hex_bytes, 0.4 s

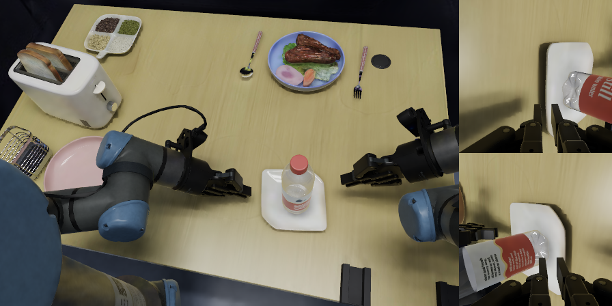R 189 673 272, -74 67 3, 67 74 -2, 12. L -33 716 270, 75 66 -4, 66 -75 -3, 12. Camera 760, -8 89 46, 100 9 0

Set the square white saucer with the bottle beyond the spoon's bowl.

7848057F18107F880EDD2800800800800800800DE4
